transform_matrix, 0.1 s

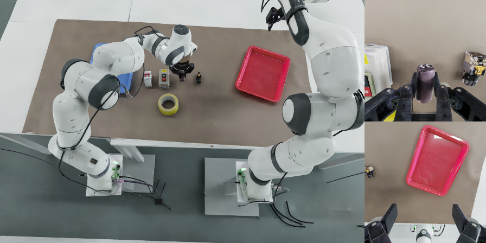R 547 -411 386, -3 -1 -100, 2 -100 1, 88. L 511 7 51, -3 -2 -100, 10 -99 1, 30. Camera -183 -6 1142, 35 0 -94, 4 -100 2
right matrix: 0.999 0.023 -0.027 0.547 0.023 -1.000 -0.009 -0.411 -0.027 0.009 -1.000 0.386; gripper: 0.088
left matrix: 0.995 0.099 -0.032 0.511 0.099 -0.995 -0.018 0.007 -0.034 0.014 -0.999 0.051; gripper: 0.030

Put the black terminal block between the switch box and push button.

left matrix: 0.996 0.092 0.000 0.514 0.092 -0.996 -0.002 0.007 0.000 0.002 -1.000 0.032; gripper: 0.000
